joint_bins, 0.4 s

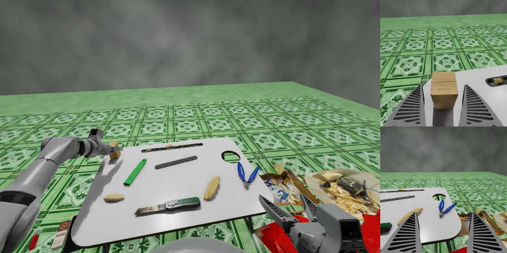R joints -128 3 8 -164 4 -16 5, 341 -262 196, 94 -1 -34, 0 -100 3, 119. L joints 16 38 10 -59 -27 43 -15, 763 483 60, 77 0 -64, 0 -100 0, 93. Base. Camera 37 27 634, 87 0 -50, -1 -100 0

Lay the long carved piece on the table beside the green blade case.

128 128 128 128 128 128 128 253 172 144 91 45 103 173 148 202 128 128 128
